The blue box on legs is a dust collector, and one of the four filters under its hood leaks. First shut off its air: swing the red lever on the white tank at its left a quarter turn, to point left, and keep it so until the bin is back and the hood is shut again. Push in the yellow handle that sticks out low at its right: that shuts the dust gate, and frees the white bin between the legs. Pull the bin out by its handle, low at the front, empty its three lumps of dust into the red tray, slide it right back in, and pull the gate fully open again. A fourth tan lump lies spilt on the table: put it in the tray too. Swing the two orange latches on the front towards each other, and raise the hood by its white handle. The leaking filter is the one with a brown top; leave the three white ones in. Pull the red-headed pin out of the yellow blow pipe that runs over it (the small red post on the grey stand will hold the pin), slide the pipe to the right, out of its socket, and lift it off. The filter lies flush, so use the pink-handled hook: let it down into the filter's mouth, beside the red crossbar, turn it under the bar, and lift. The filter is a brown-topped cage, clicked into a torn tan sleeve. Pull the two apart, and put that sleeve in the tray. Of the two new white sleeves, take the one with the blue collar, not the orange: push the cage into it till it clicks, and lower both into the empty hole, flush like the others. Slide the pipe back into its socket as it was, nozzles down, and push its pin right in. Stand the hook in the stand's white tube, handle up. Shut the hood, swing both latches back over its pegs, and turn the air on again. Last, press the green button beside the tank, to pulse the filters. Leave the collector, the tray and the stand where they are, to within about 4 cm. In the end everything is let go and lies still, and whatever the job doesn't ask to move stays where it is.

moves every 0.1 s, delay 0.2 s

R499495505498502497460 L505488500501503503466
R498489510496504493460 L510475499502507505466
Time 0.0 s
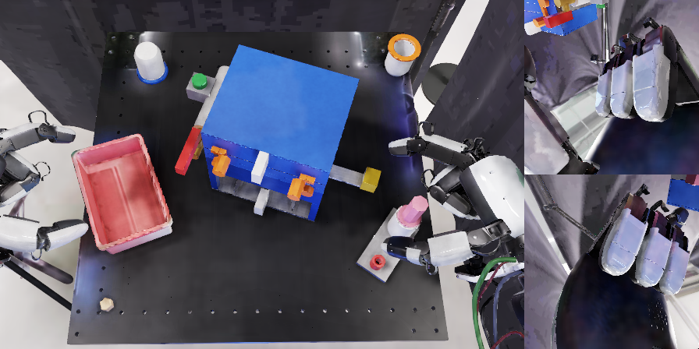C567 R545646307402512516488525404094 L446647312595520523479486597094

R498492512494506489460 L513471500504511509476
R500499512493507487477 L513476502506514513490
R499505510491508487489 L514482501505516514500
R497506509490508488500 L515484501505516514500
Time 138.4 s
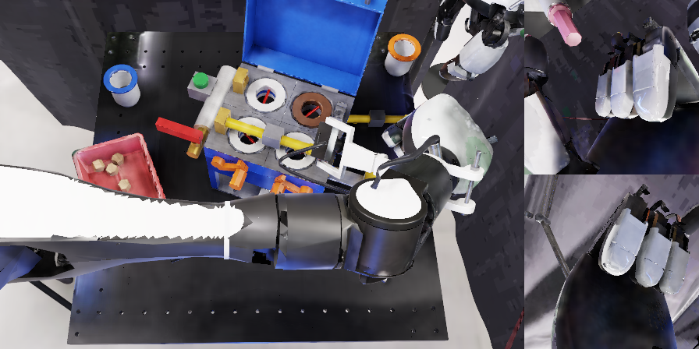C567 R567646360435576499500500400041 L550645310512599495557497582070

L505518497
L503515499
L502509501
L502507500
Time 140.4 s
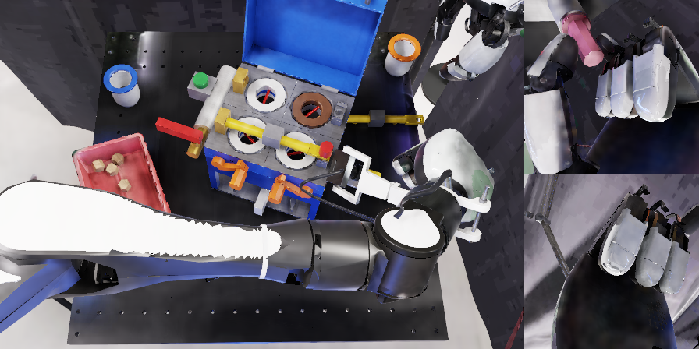C567 R567646360435576499500500400041 L553657307509599494558500581018

L500500500500500500485
L500500500500500500485
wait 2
L499500501
L498501502
L499501502
L499501501
hold
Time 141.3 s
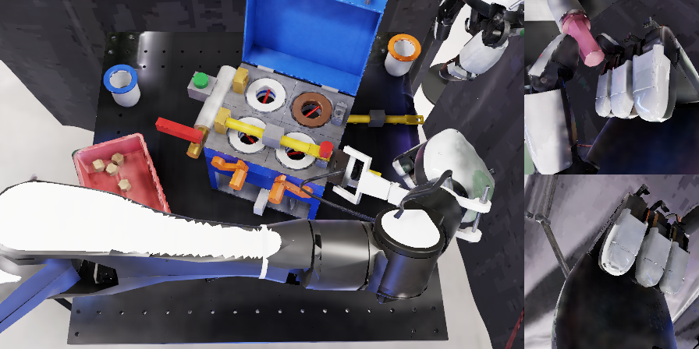C567 R567646360435576499500500400041 L554657307509599494558500581018

L499500501
L499493500
L499486500
L499477500
L499469501
L500463501
L500462502
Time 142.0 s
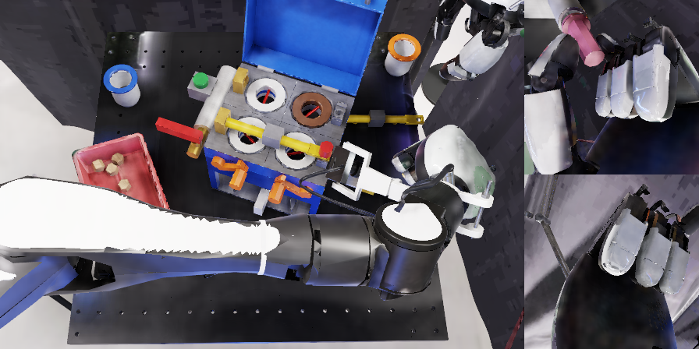C567 R567646360435576499500500400041 L553654307508599493558501581018

L490460511500503500490
L480458519500506500490
L469458528500506498490
L462460533500506498490
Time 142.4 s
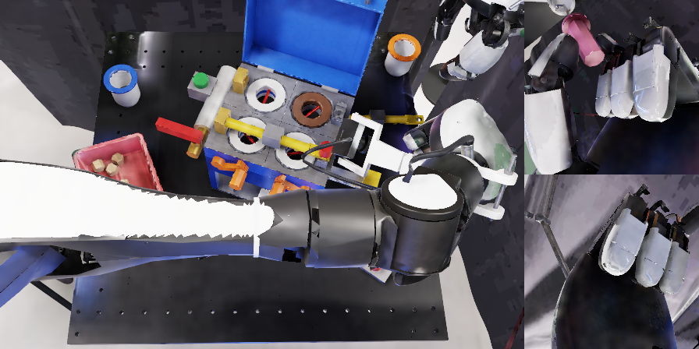C567 R567646360435576499500500400041 L552640308506600493562502578018

L459462535499506498490
L460462535499505497490
L465468531498504497490
L468474528498503497490
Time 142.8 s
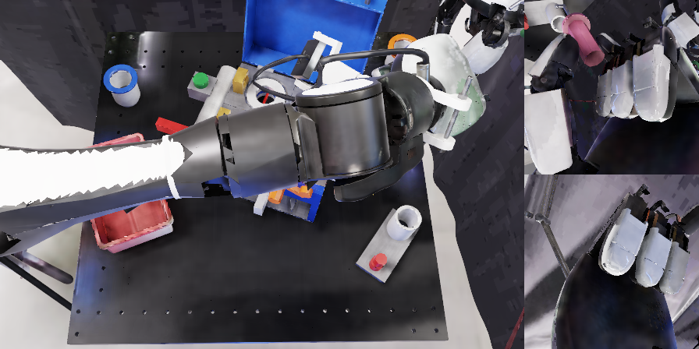C567 R567646360435576499500500400041 L539626319504600493572502570018

L471479524498503497490
L482486514499501497490
L484496513499500498490
L483504513499502499490
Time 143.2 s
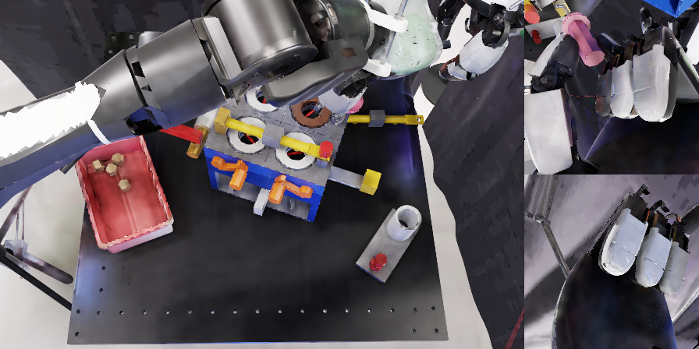C567 R567646360435576499500500400041 L528618329505600493576501565018

L484506513498502499490
L484505513499501499490
L489504508
L496506502
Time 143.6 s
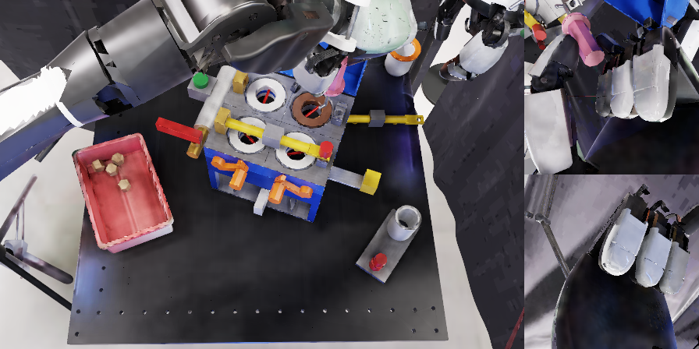C567 R567646360435576499500500400041 L523618333506600492579500562018

L499507501
L499509500
L499508500
L499507501
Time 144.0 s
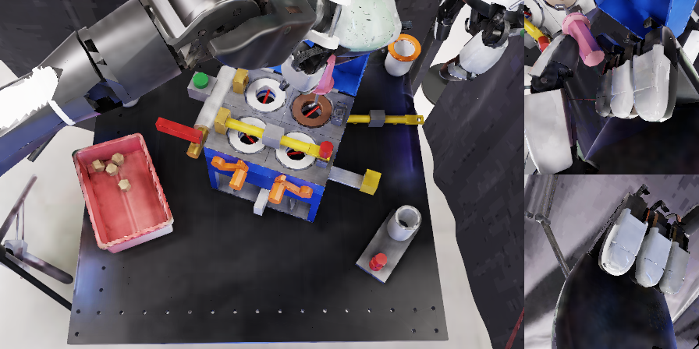C567 R567646360435576499500500400041 L521620335506599492579500562018

L500507500
L500507500
L499504500
hold
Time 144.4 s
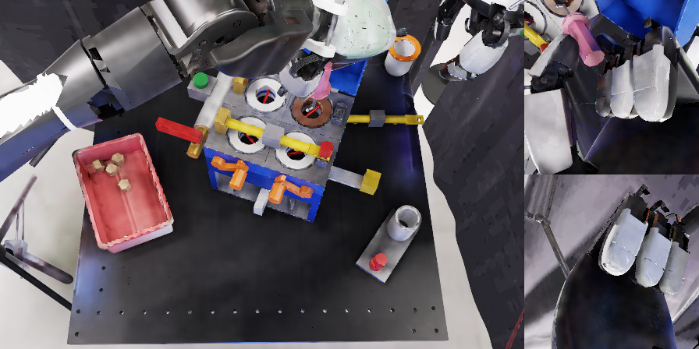C567 R567646360435576499500500400041 L521624335506599492578500562018

hold
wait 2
L499499501501500499490
L498499503502500498490
L497499504503500497490
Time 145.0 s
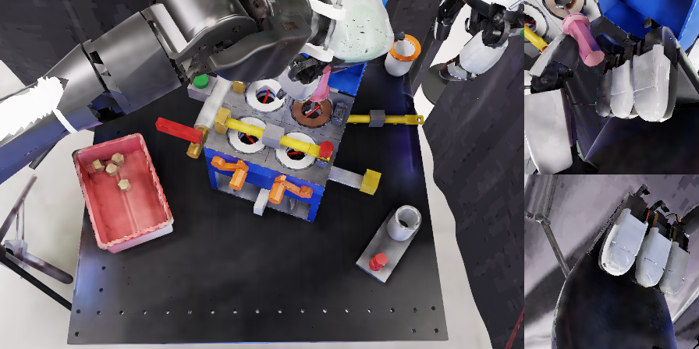C567 R567646360435576499500500400041 L520624335506599492578500562018

L497501504502500497490
L497502504502500497490
L497502504502500496490
L498502503502500497490
